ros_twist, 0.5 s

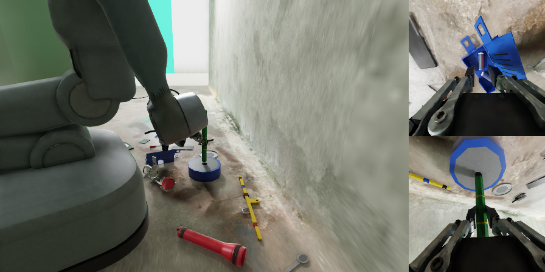R 380 42 162, 70 12 -71, -15 99 1, 22. L 277 267 55, 0 0 -100, -67 -74 0, 29. Camera -104 -749 558, 49 79 -36, 85 -52 0

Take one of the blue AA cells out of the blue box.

right_twist: {linear: {x: 0.001, y: -0.001, z: -0.025}, angular: {x: 0.00, y: 0.00, z: 0.00}}
right_gripper: {position: 0.000}
left_twist: {linear: {x: 0.000, y: 0.000, z: 0.000}, angular: {x: 0.00, y: 0.00, z: 0.00}}
left_gripper: {position: 0.028}
